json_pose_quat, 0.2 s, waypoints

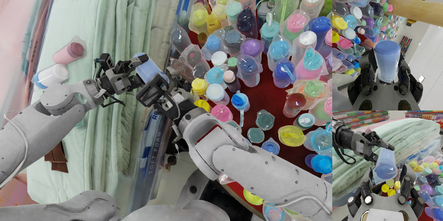R 415 210 504, 40 90 -16, 90 -42 -9, 80. L 448 275 493, 74 -45 -49, 51 -9 85, 54. Camera 359 -92 977, -1 47 -88, 37 -82 -44
{"right": {"position": [0.415, 0.210, 0.504], "rotation": [0.376, -0.656, -0.384, -0.529], "gripper": 0.080}, "left": {"position": [0.448, 0.275, 0.493], "rotation": [0.461, 0.710, 0.493, 0.202], "gripper": 0.054}}

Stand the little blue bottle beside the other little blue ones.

{"right": {"position": [0.415, 0.213, 0.504], "rotation": [0.382, -0.653, -0.385, -0.529], "gripper": 0.040}, "left": {"position": [0.448, 0.275, 0.494], "rotation": [0.460, 0.710, 0.493, 0.203], "gripper": 0.036}}
